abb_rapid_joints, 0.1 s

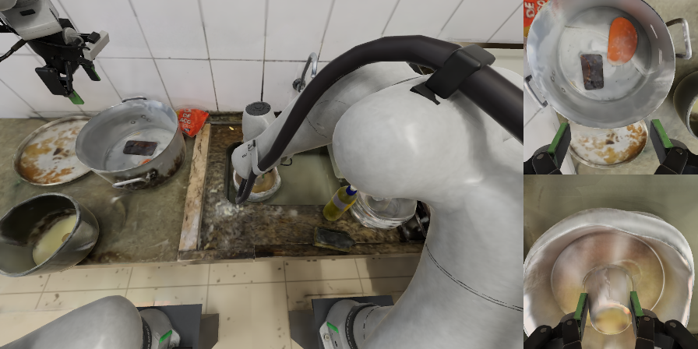R joints 17 33 8 -120 -10 152 34, 513 -29 125, -1 -1 -100, 0 -100 1, 50. L joints 28 5 -15 -104 2 109 110, 570 420 471, 0 1 -100, -100 9 0, 90. Camera 73 1 864, 51 -6 -86, -4 -100 5
T_ROB_R: MoveAbsJ [17.2,33.3,8.2,-120.1,-9.6,152.3,34.5], vmax, fine, tool0;
T_ROB_R: g_MoveTo 50.1;
T_ROB_L: MoveAbsJ [27.8,5.2,-14.8,-104.2,1.8,109.4,109.7], vmax, fine, tool0;
T_ROB_L: g_MoveTo 90.2;

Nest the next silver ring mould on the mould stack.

T_ROB_R: MoveAbsJ [16.9,32.0,8.5,-120.6,-9.3,151.4,34.3], vmax, fine, tool0;
T_ROB_R: g_MoveTo 20.0;
T_ROB_L: g_MoveTo 90.5;
